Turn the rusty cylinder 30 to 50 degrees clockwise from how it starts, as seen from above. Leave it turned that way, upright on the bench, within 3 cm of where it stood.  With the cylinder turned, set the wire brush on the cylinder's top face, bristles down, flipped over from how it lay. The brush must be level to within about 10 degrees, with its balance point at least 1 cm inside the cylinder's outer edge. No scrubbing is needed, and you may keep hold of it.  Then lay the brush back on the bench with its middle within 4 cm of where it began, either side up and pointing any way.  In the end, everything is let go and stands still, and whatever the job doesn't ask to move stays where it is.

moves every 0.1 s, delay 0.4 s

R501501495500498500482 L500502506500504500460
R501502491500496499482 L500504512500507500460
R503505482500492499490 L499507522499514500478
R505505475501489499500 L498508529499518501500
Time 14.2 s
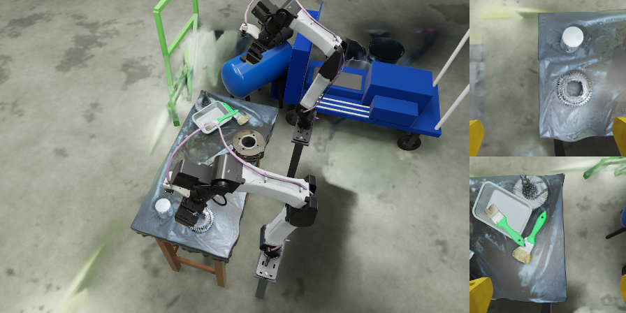C555 R515719527452587514530501596094 L464719358454588515529499596094

R507506469501487499500 L497510535500523501500
R508504467502486499500 L496512539500525501500
R508505466502485499500 L496513541501526501500
R508507467502485498500 L496513542501527501500
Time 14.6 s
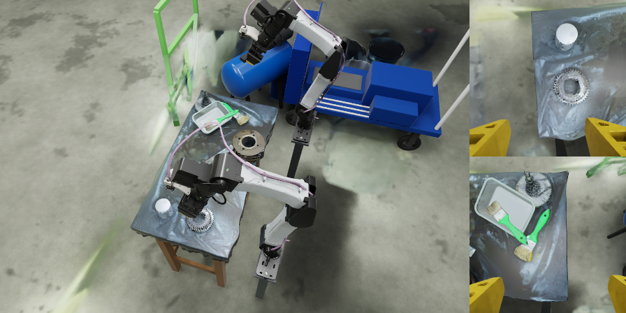C555 R515721524453587512526501597077 L465721362456588517537500593054

R509509468502486498500 L496513542501527501500
R509509469502486497500 L496513542501528502500
R509509470502486498500 L497514542501528502500
R508508470502486498500 L498515541501528501500
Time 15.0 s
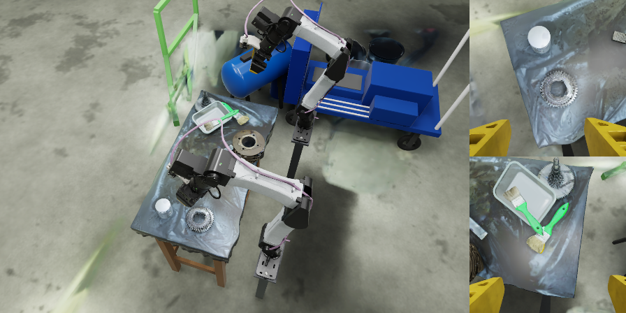C555 R516723513452588505511500599077 L465726373463589526558500582054

R508510470502486498500 L498515541502528501500
R507509470502486498500 L499516541502529501500
R507510471502487498500 L499517541502529501500
R507509472502488499500 L500517541502529501500
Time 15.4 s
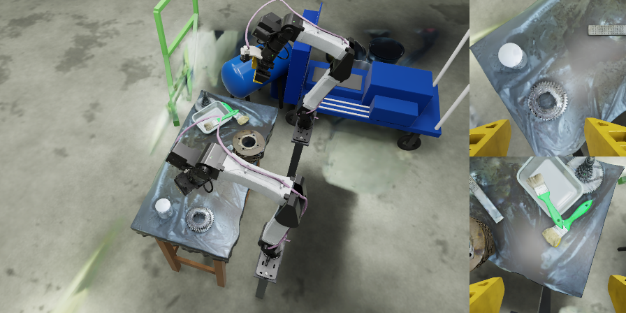C555 R518726502454589498494500600077 L464731385471590534577501563054

R506510472501488499500 L500518540502529501500
R506510473501489499500 L500516540503529501500
R505510473501489499500 L499515539503529502500
R505511472501488499500 L499513539504529502500
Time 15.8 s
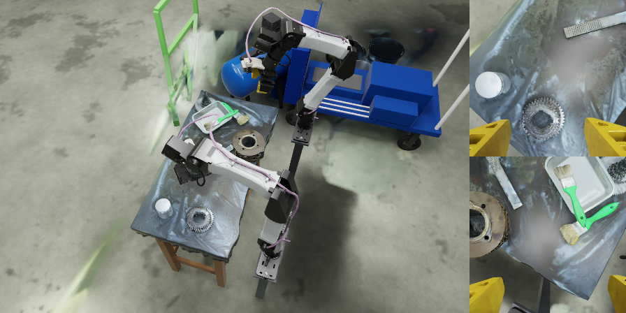C555 R520730491458590491477499597077 L463737396483590539592500540054

R504512473501488499500 L500515538504529502500
R504512473501489499500 L501517538504529501500
R503513473501489499500 L502519536504530501500
R502514472501488498500 L502520535504530500500
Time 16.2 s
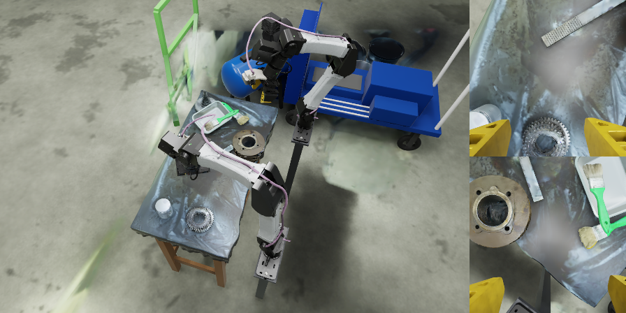C555 R522734481462591486462499592077 L463746407495591541599499514054

R501516473501488498500 L503521533503530500500
R501517473501488498500 L504522532503529499500
R501518472501487498500 L506524529502529498500
R501518472501487498500 L507526527502529497500
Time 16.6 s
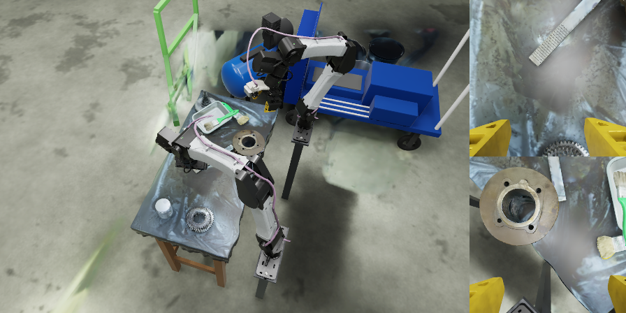C555 R524737472466592481448499585077 L462754417506591540599499486054

R500518473501487498500 L509527522501528496500
R500517476501488499500 L510525518501526496500
R500513481500490499500 L511519513501522496500
R501511484500491499500 L511515510501519495500
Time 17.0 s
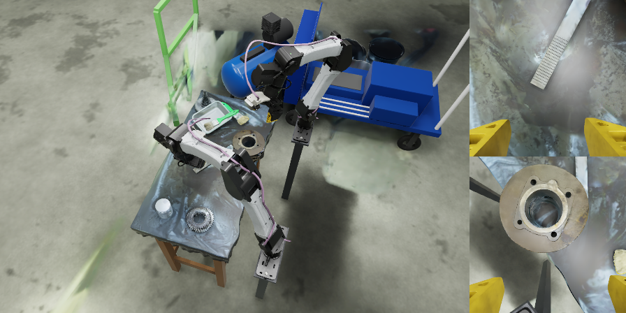C555 R524744462472593477436499576077 L460764428517591537590501457054

R501509486500491499500 L511511508501516495500
R503509487500492499500 L511510506501513495500
R503509489500493498500 L513509504500511494500
R504507491499494498500 L512508504500509494500
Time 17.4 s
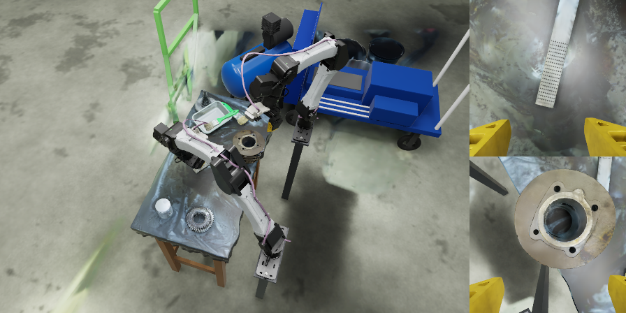C555 R524748456475594476429499570077 L460772433523592532580501440054

R503507491499494498500 L511507504500508494500
R504507491500494498500 L511507503500508494500
R505508491500494497500 L511508503499508494500
R505507492500495497500 L511507502499507494500
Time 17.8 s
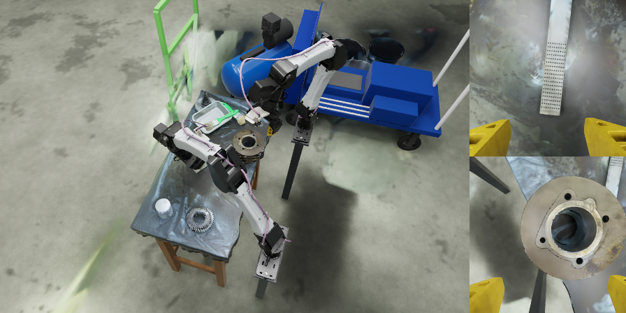C555 R524750453476594475425498566077 L460776435526592530572502431054

R505506495500496497500 L512504501499505494500
R505504496500497498500 L512502499499503493500
R505504497500497498500 L511500498499502494500
R505504498500497498500 L511500499499502494500
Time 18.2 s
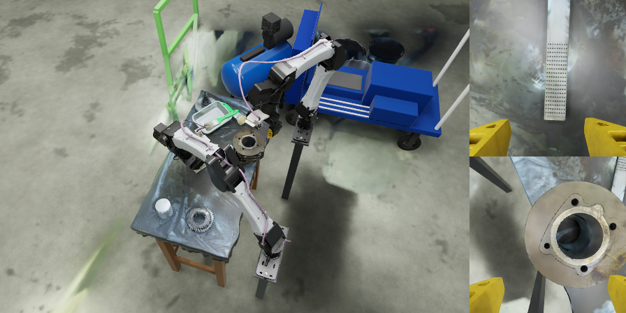C555 R524752451477594475422498563077 L459779437528592528567502425054

R504503498500498498500 L510501498499501494500
R504502498500498498500 L509500499499501494500
R503502499 L507500500500501495500
R502501500 L505499500500501497500
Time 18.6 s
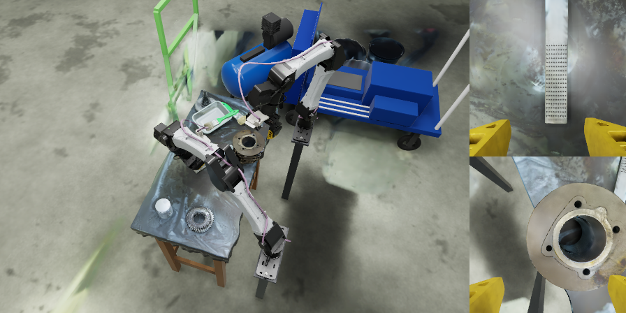C555 R524752450478594474422498562077 L460779437529592527565502424054

R502501501 L503499500
hold
hold
hold
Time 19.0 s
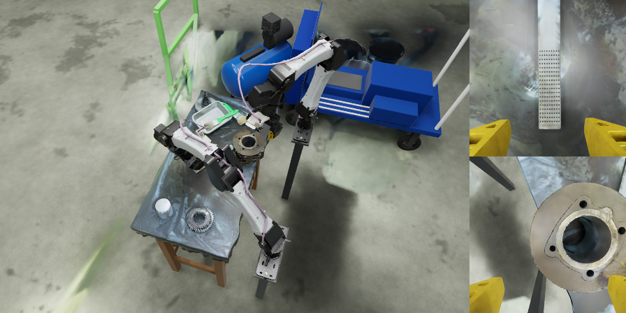C555 R524752449479594474421499561077 L462779437534591526564498424054

hold
hold
hold
hold
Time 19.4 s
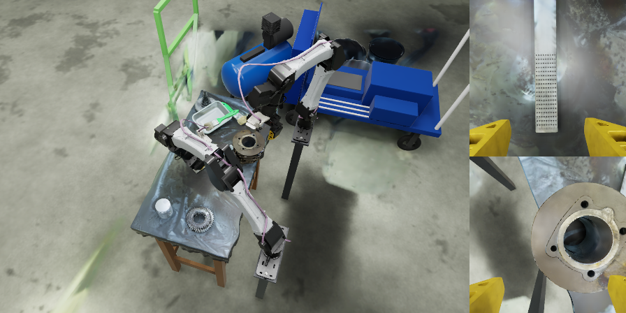C555 R525752449480594473420500561077 L463779437535590526564497423054

hold
R500507498
R500514496
R497525492
R493529488
R488532485497500503500
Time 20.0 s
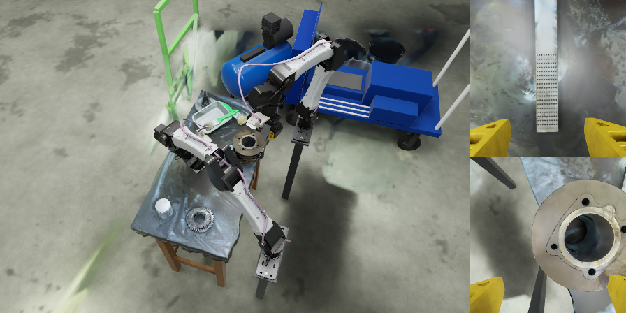C555 R525753450480595474420500561077 L463779437535590526564497423054

R484531484497501504500
R483525484496501505500
R484522484496501504500
R488517488497501503500
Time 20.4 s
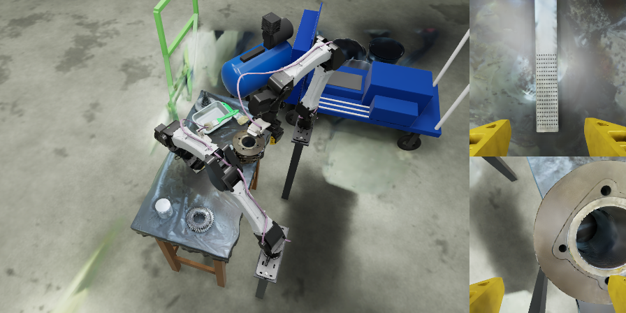C555 R527762449484596476419501559077 L463779437535590526564497423054

R493512492
R496509497500502500460
R498507500501503500460
R499504500500503500466
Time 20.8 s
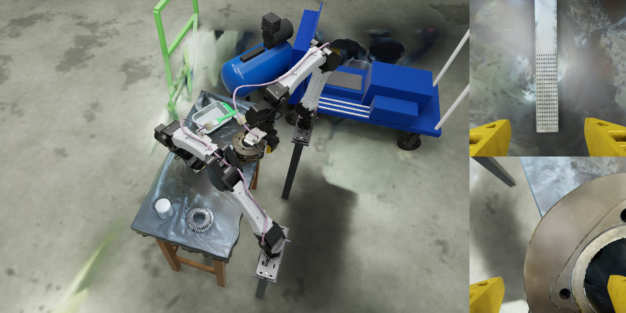C555 R523771445481594473419500558077 L463779437535590526564497423054

R503503502501503498482
R503501503501506497482
R503498503501510497483
R501498501501515497490
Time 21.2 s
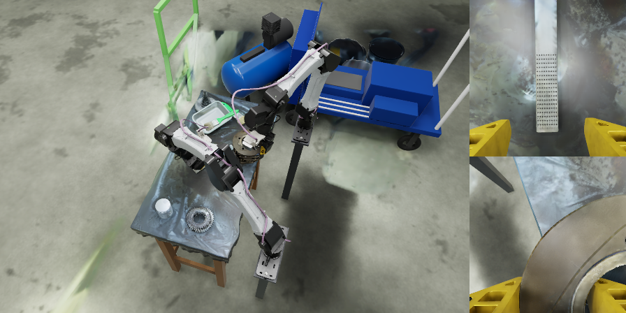C555 R521772443479593472418499557043 L463779437535590526564497423054

R500498499501520497490
R498498498500524497490
R497498497500526498490
R495498497500527498490
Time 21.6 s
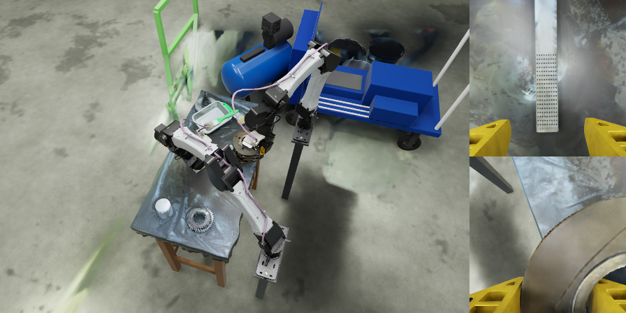C555 R521772443478593472420499559042 L463779437535590526564497423054

R494498497500529498490
R493498497500529498490
R491498497500530498490
R491498498499528499490
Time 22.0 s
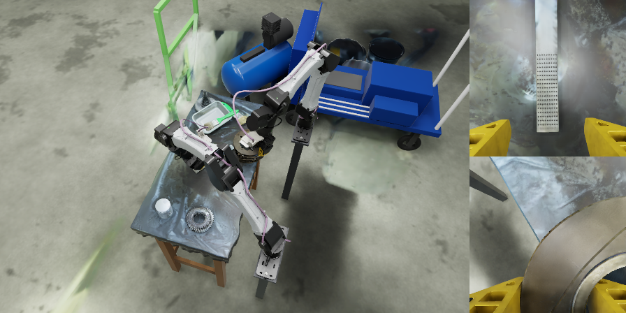C555 R520772442474594477432499573042 L463779437535590526564498423054

R491498499499527499490
R492498500499524500490
R492498500499522500490
R494498501499518500490
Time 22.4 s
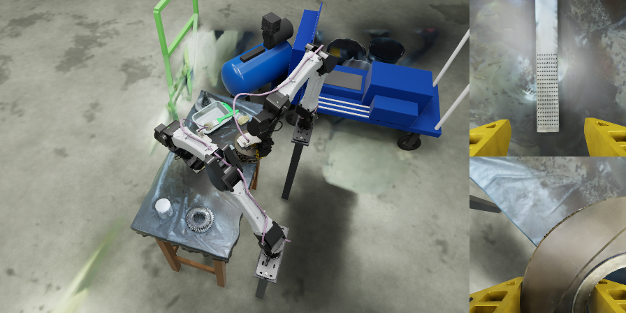C555 R518772440470594484450499587042 L462779437535590526564498423054

R495498500499515500490
R497498500499511500490
R498498500499508500490
R499498499499506500533
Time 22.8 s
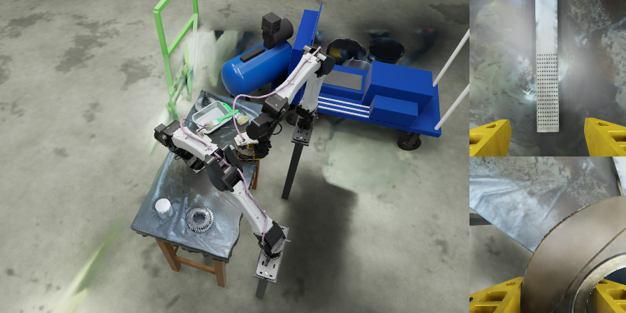C555 R517772440468594489467499594042 L462779437535590526564498423054

R499497499499506500533
R502491499500504500523
R502484501
R509465503
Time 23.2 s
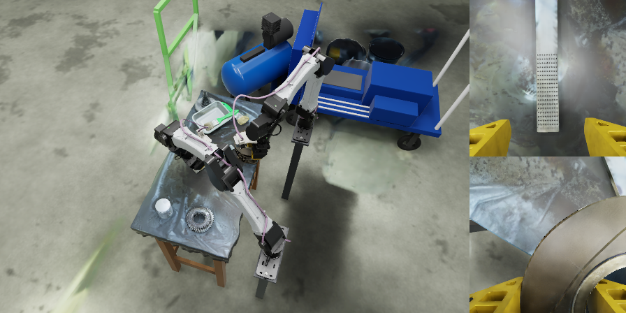C555 R516772440467594491473500596046 L462779437535590526564498423054

R514447504
R515440505500498503500
R514440507499498504500
R510462510501498503500
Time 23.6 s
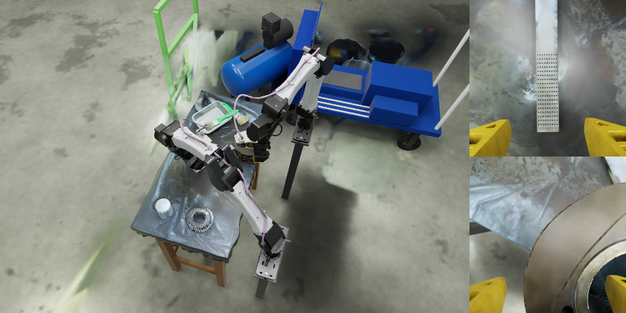C555 R518771440470595493479500598073 L462779437535590526564498423054

R506481510503498502500
R502492508503498502500
R499492505501498504500
R496491502500497505500
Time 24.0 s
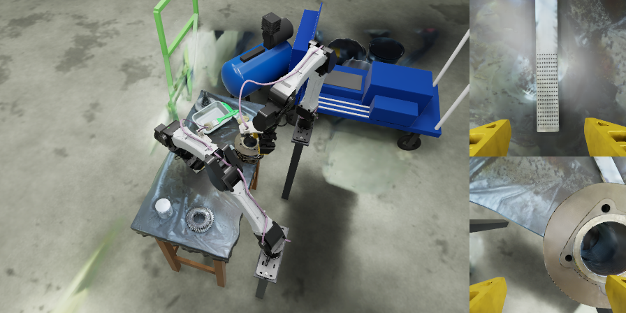C555 R522755439469595491479503598073 L462779437535590526564498423054

R495491501500497505500
R496491501500497505500
R496492500500498504500
R497494499499498503500
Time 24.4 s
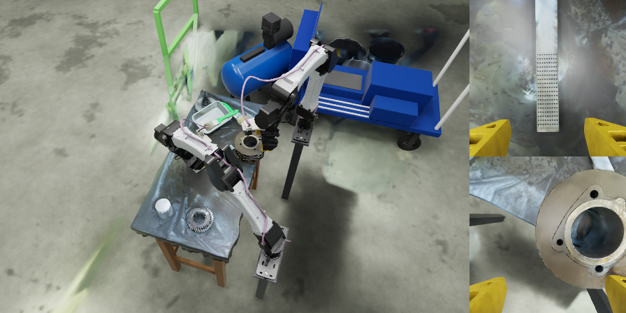C555 R524754441472596494480500598073 L462779437535590526564498423054

R497496499
R498498498
R498499498
R498500498
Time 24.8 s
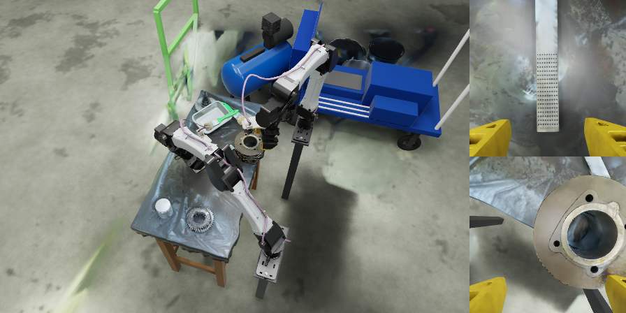C555 R524753442469595494478499598073 L462779437535590526564498423054

hold
hold
hold
hold
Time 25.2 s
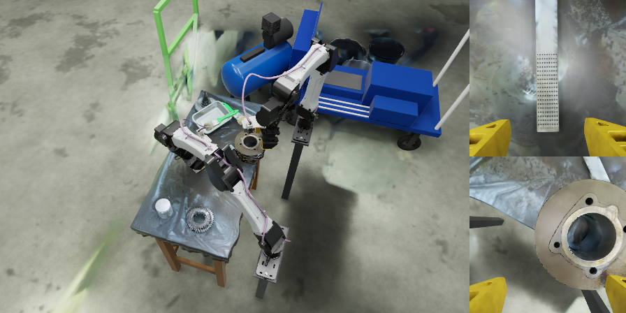C555 R523752442468595493477499597073 L462779437535590526564498423054

hold
L504507503
L507513507
L511523509
L514526510
L512525510
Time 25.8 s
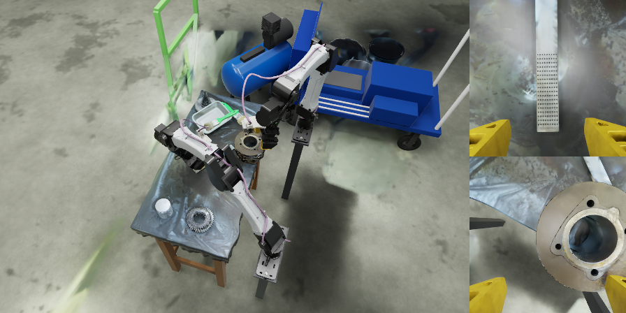C555 R523752442468594492477500597073 L462779437534590526564498423054

L506515508
L503511507
L503511505
L505512504500500500500
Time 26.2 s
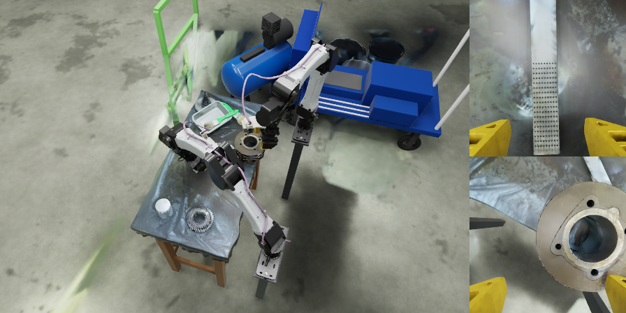C555 R523752442468594492477500597073 L466786439536590525563496422054

L507511503
L507511503
L507513501
L507513501
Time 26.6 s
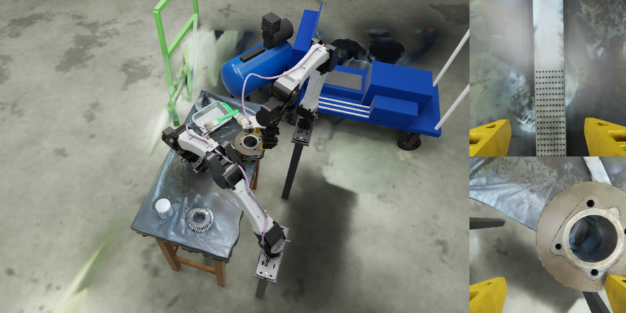C555 R523752442468594492477500597073 L467790441534590526563498423054

L506512501
L505510500
L505508500
L505507499
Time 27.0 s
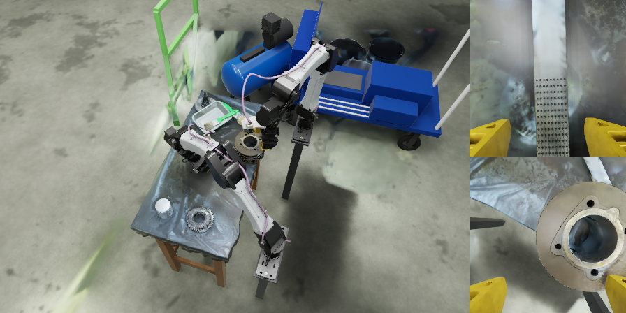C555 R523752442468594492477500597073 L468792442534590526563499422054

L505506498
L505506498
L505506497
L504504498
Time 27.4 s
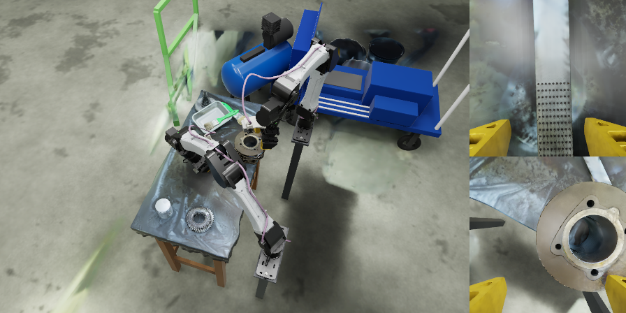C555 R523752442468594492477500597073 L468793443533590526563500422054

L503503499
hold
hold
hold
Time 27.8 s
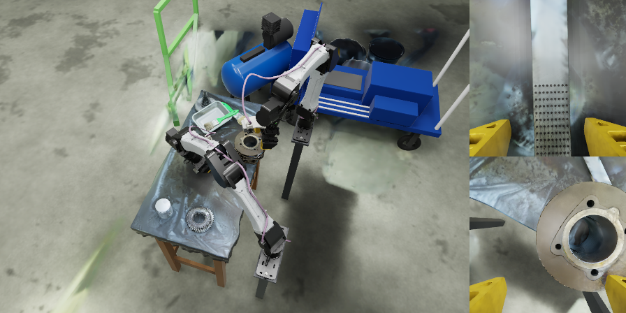C555 R523752442468594492477500597073 L469794442534590526563498422054

hold
L500500500501500500460
L500500500501500500460
L500500499500500500466
L501500498499500500475
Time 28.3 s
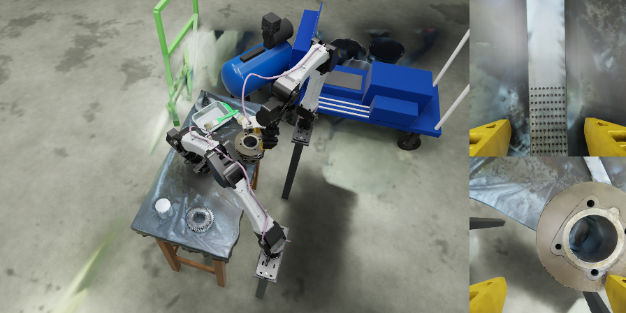C555 R523752442468594492477500597073 L469795442535590525563498422054

L501499498499500499475
L501500498499500499475
R499498502498500501500 L500494500
R498496503495500501500 L498487501
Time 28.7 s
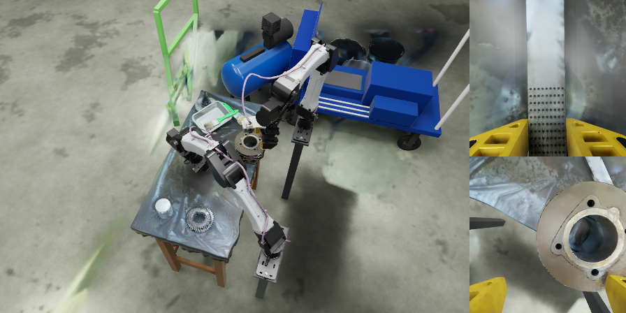C555 R523752441468594492477500597073 L469795443534590526563499422025

R497493505491500503500 L499481501501497495490
R496490509487500504500 L498476503504493492490
R496489511484500505500 L501471503507489486490
R495488510483499505500 L503466504510485482490
R494489507482498506500 L502459505512483480490
R493489505481497506500 L504455507514482479490
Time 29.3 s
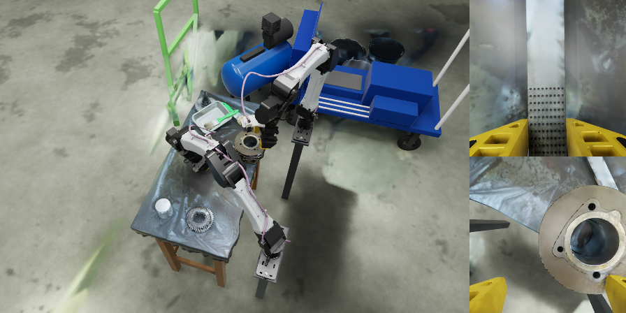C555 R522751442467594488478505597073 L469793443536590525563496423025

R493489504481497506500 L508451508515482478490
R492487503480496506500 L510446508515482478490
R492487502480496507500 L509442510516481479490
R493487502480495507500 L508441510517481480490
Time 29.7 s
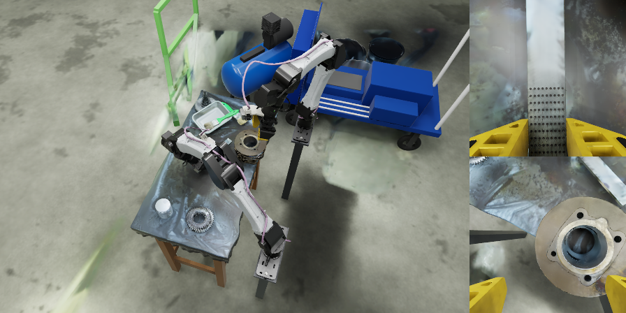C555 R520747447462589474480520596073 L470789442545583534572489432025

R493487501480495508500 L508442510518481481490
R492485500479495508500 L506443511519481481490
R492485499479495508500 L505444512519481482490
R491484499479495509500 L504444512519481482490
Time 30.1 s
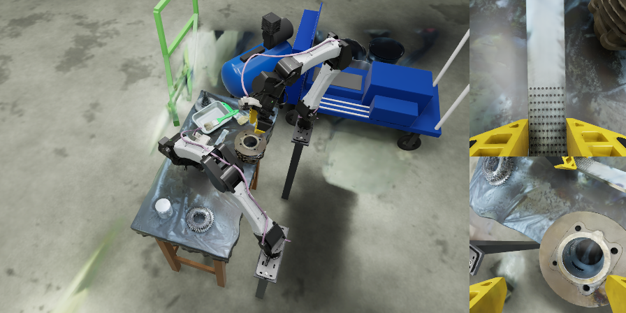C555 R517744450458581459481536591073 L473782441554569548580475445025

R491484499479495509500 L504444512520481483490
R491483499479495509500 L503443511520481483490
R490482499479495510500 L502442511521481484490
R490481499478495510500 L500441512521482485490
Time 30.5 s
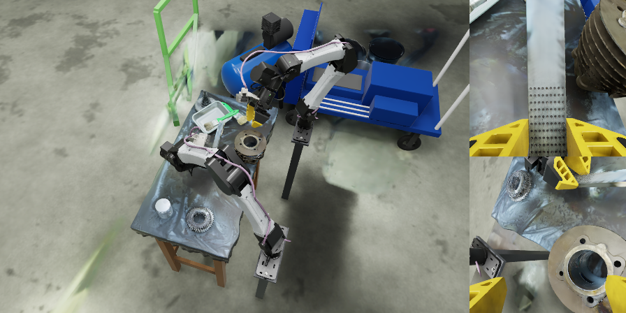C555 R514741453454569445480552583073 L478774441556554563583461460025

R490481499478496510500 L499439512522482486490
R490480499478496510500 L499437513522483487490
R490479498478496510500 L502436512522483487490
R489479499478496510500 L506433510523483487490
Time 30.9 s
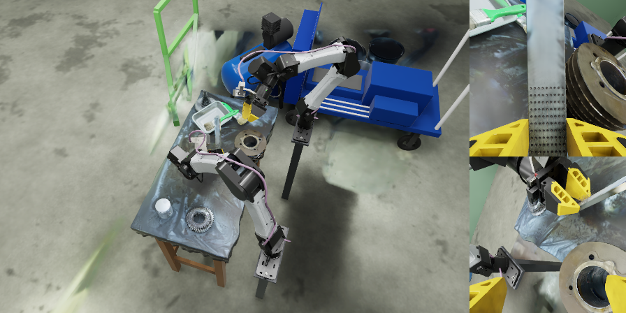C555 R510738456450556434477565572073 L484768441549538578580445476025

R488480499478496510500 L510431509523482487490
R486482499478497510500 L510428507523480487490
R486484498479497510500 L509426506524478488490
R486483499479497510500 L506425504524477489490
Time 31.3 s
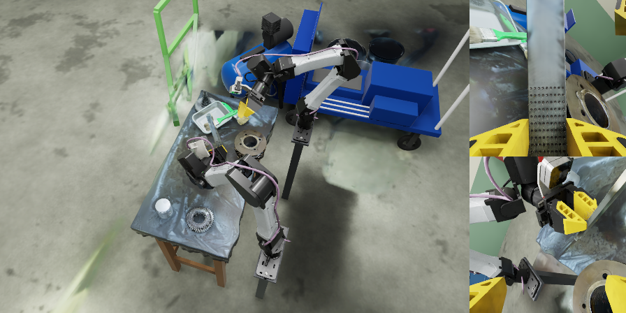C555 R506735457447539424474577558073 L486763441538523589572432487025

R485481499479498511500 L503427503524477490490
R485480500479498512500 L503432500523477489490
R487480499479499512500 L502437499522478490490
R488479500479499513500 L501441498521478490490
